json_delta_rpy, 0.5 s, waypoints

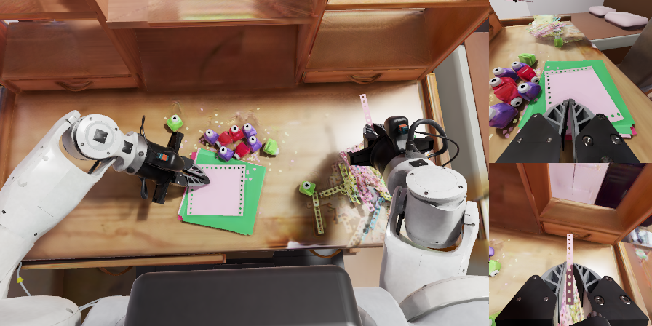R 329 -261 108, 71 5 -70, 15 -98 8, 10. L 258 82 17, -20 -73 -66, -96 28 -1, 0. Camera 96 -2 832, 23 -1 -97, -3 -100 0

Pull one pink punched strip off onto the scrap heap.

{"right": {"position": {"x": -84.1, "y": -90.0, "z": -40.1}, "rotation": {"roll": -3.8, "pitch": 8.2, "yaw": -19.9}, "grip": 0.00}, "left": {"position": {"x": -1.0, "y": 0.7, "z": -2.0}, "rotation": {"roll": 0.3, "pitch": 0.2, "yaw": 0.1}}}
